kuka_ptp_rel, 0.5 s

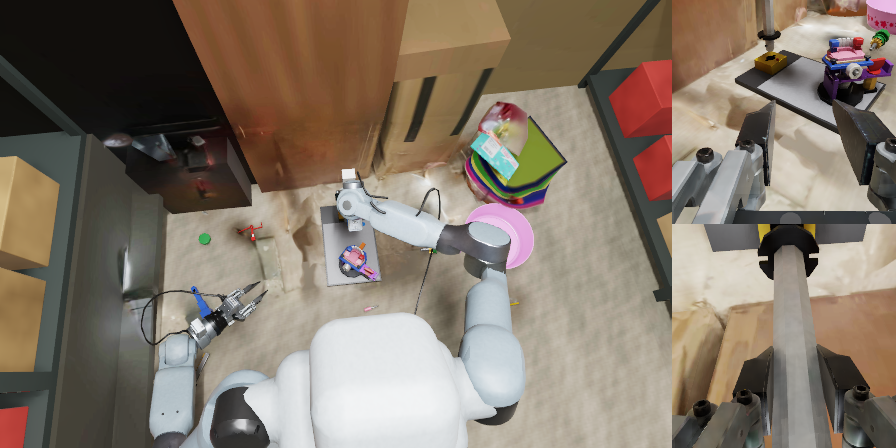R joints -6 70 -52 74 -69 21 -61, 615 -43 218, 50 0 -86, 2 100 1, 26. L joints 97 -51 -39 -85 -28 -24 55, 316 263 231, 59 -76 -29, -79 -61 0, 36. Camera 51 38 1493, 34 -2 -94, -11 -99 -1

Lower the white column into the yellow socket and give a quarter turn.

R: PTP_REL {A1 -0.15, A2 0.75, A3 -0.72, A4 -1.30, A5 -0.40, A6 -0.02, A7 0.61}
R: GRIP(12.1)
L: GRIP(36.6)
